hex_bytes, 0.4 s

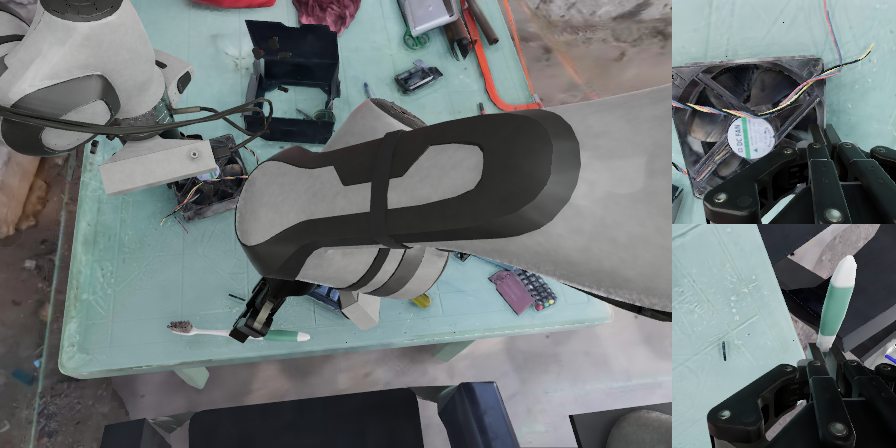R -76 612 138, -47 79 -39, -19 -52 -83, 11. L -214 663 383, 0 100 2, -95 0 -32, 8. Camera 704, 6 90 43, 100 -7 0

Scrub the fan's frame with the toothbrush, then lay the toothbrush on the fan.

6F46F86D06C7846B8BFFF7317C68067FE804BC8FF6
